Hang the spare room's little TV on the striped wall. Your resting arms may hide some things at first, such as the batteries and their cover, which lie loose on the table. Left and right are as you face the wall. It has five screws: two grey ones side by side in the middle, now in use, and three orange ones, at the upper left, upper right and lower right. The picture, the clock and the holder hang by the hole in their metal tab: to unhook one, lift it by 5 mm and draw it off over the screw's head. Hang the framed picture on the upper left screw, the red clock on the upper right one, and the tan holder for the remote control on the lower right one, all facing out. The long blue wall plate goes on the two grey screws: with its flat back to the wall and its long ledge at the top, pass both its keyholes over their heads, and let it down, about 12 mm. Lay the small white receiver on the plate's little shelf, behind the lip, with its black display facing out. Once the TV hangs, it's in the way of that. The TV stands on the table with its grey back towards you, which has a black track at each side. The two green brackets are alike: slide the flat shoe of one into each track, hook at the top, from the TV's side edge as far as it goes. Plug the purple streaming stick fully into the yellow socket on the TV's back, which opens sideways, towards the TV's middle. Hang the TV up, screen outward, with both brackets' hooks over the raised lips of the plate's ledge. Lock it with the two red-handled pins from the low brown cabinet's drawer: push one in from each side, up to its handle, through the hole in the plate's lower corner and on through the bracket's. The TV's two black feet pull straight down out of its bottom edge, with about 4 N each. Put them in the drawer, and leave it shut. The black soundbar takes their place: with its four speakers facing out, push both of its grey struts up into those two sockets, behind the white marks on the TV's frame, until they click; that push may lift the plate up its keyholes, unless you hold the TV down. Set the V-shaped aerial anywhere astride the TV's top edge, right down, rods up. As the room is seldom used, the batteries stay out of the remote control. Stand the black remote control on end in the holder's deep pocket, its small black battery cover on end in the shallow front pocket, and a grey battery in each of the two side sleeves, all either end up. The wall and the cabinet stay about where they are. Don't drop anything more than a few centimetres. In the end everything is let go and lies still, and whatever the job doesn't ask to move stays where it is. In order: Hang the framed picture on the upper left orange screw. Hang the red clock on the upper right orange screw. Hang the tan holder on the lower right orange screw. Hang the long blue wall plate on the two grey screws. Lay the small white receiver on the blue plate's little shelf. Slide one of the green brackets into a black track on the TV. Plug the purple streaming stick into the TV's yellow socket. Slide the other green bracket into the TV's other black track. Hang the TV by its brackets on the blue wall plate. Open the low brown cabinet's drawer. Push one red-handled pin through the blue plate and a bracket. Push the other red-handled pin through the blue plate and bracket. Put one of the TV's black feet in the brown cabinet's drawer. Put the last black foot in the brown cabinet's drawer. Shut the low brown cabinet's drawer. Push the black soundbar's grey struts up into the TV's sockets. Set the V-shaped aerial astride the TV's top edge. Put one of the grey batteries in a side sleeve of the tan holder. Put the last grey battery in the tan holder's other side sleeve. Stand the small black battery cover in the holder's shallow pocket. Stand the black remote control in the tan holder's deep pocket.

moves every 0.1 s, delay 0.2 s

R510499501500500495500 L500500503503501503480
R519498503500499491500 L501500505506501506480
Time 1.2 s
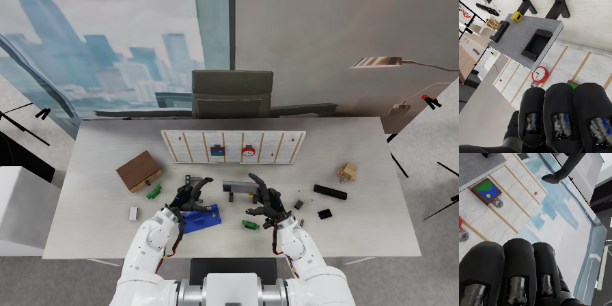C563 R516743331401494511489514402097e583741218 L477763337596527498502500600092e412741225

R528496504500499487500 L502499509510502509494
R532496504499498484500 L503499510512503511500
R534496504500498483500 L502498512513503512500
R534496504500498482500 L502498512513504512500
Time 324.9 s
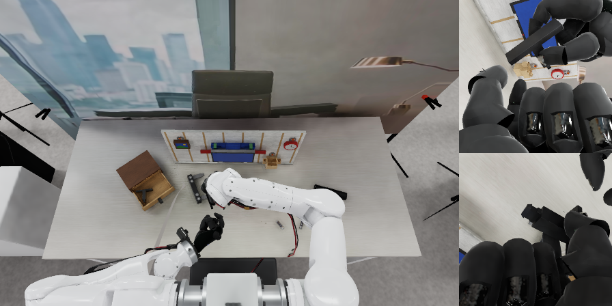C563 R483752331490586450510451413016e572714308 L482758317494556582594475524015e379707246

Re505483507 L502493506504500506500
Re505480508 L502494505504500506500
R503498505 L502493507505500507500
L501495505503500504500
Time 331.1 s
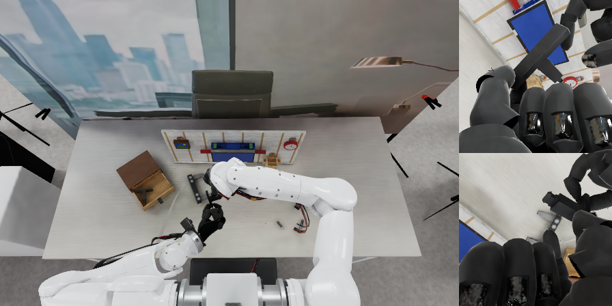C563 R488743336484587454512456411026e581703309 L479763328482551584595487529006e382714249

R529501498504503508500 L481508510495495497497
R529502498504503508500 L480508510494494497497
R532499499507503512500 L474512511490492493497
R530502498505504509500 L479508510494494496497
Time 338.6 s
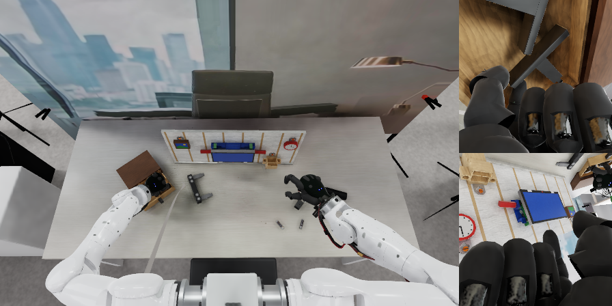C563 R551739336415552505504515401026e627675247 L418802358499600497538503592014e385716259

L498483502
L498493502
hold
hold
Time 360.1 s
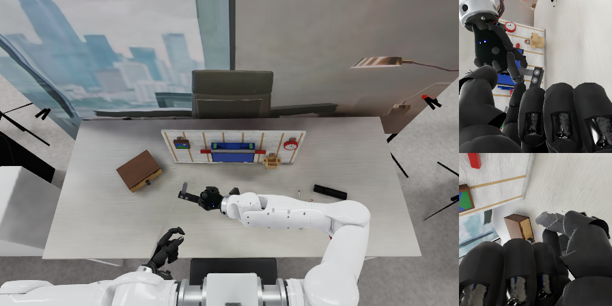C563 R479770338498590543596514475015e592714299 L453762297577465553496581559028e374687244

R503485494513490491490 L494521499488494488500
R503485495513490491490 L497519502488494489500
R503484495514490492490 L502514507488493489500
R504485494514490491490e504491502 L505511511488492489500
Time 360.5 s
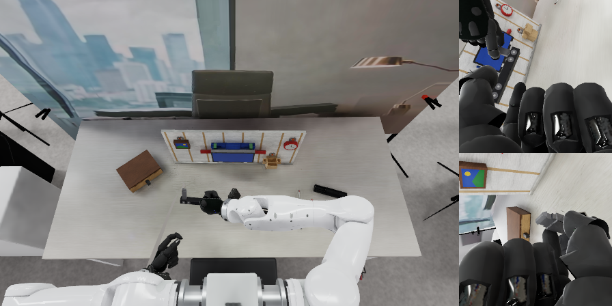C563 R480765336502580560600504491015e593709301 L450772297565464567507591542028e375692243

R504486494513490491490e503491502 L511504516490492488500
R503485494513490492490 L515500521490491489500e503512493
R503486494512490492490 L521493526491491490500e503514493
R503487494511491492490 L523488527491490491500
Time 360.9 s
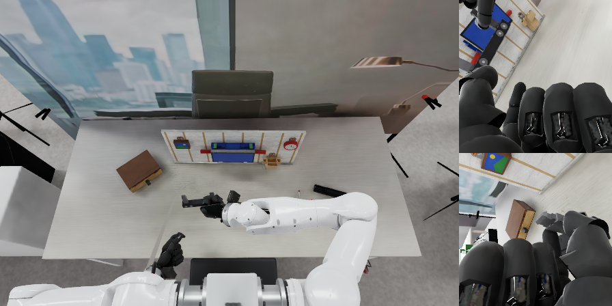C563 R482759333501567575599492506015e594705302 L453776303550469581516595526028e376696242

R502490497509494495490 L519489521494493493500
R501492497507495496490 L519486522497495495500
R502493497506495495490 L517487521496494496500
R501492497506495496490 L518485521497495496500
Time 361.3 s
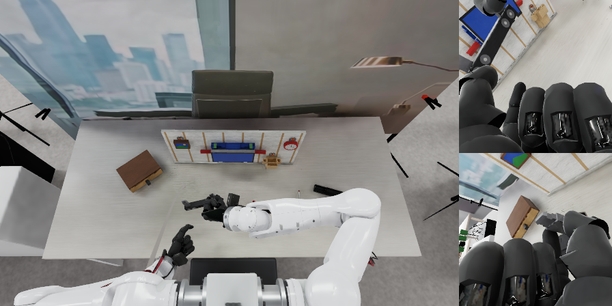C563 R483756332499556583597481514015e595701304 L460774311538476589522596517028e377702241

R500493498505496497490 L515488517498496497500
R500496499503497498490 L510491512499497497500
R500496499503498499490 L508493510499497497500
R501496499503498499490 L506494509
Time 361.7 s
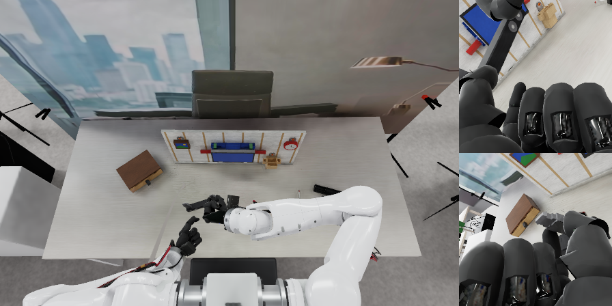C563 R483754331497551586595476518015e595698304 L465770317532479592525596514028e379707241

R501497499503498498490 L507493509500498499500
R501497500502499498490 L506495508499498499500
R499497499502499499490 L506494507
R499496499502498499490 L505494507500498498500
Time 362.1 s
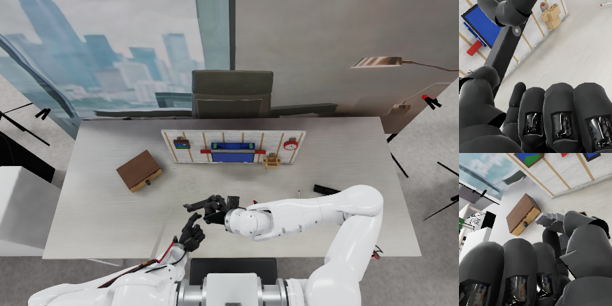C563 R484753330496549587594473519015e595697305 L467769320529480594526596512028e381711241

R500497499502498499490 L505495507
R500497500 L504496505499499499500
L502497503
L501497503
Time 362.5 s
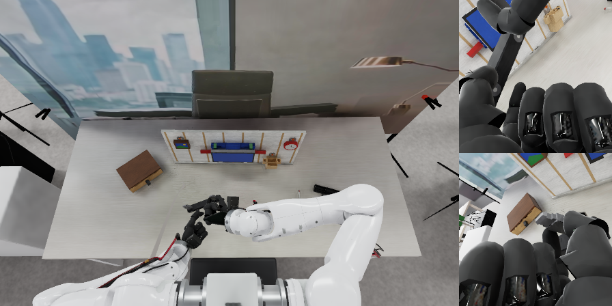C563 R484752330495547588594472520015e595696305 L469767322527481594527596512028e382713241

L500499502
hold
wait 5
L501499506502498500500
L503498511503496499500
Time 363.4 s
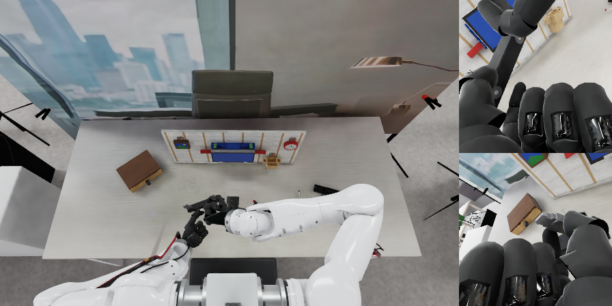C563 R484752330495546588594472521015e595696305 L469767322527481594527596511028e383714242

L502499508501497499500
L502499507
L502498508
L502497509
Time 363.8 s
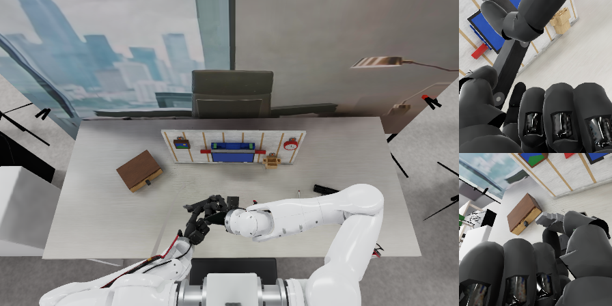C563 R484752330495546588594472521015e595696305 L470766325523479595528595514028e384717242

L502498507501500500500
L502499506
L502499506
L502498507
